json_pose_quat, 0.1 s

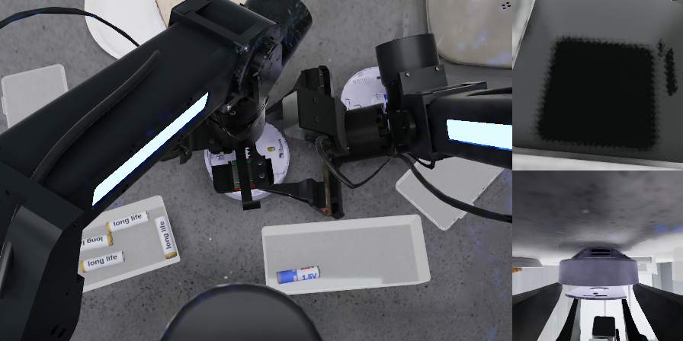R 394 -18 47, -2 91 -42, -100 -2 1, 82. L 390 12 62, -1 0 -100, -99 -12 1, 54. Camera 158 -4 719, 30 0 -95, -2 -100 0
{"right": {"position": [0.394, -0.018, 0.047], "rotation": [0.374, -0.598, 0.594, 0.388], "gripper": 0.082}, "left": {"position": [0.390, 0.012, 0.062], "rotation": [0.002, 0.749, -0.663, -0.002], "gripper": 0.054}}

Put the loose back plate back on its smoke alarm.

{"right": {"position": [0.394, -0.023, 0.032], "rotation": [0.355, -0.601, 0.616, 0.364]}, "left": {"position": [0.389, 0.009, 0.056], "rotation": [0.006, 0.751, -0.660, -0.001], "gripper": 0.043}}
